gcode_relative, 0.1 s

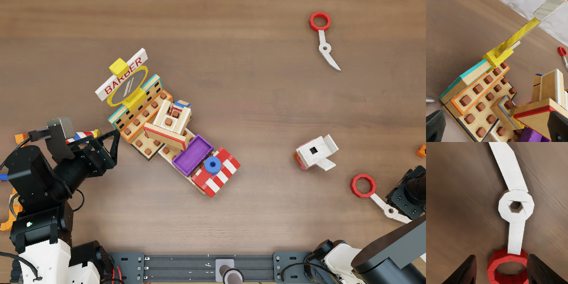R 155 -434 67, 4 -2 -100, -71 71 -4, 41. L 265 225 170, 81 -36 -46, -4 -82 57, 79. Camera 32 -2 896, 29 -1 -96, 0 -100 1

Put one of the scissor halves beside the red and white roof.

T1 G91 G1 X0.2 Y0.1 Z-0.9 A-0.1 B0.0 C-0.2 S41.1
T2 G91 G1 X0.0 Y0.0 Z0.0 A0.0 B0.0 C0.0 S79.6
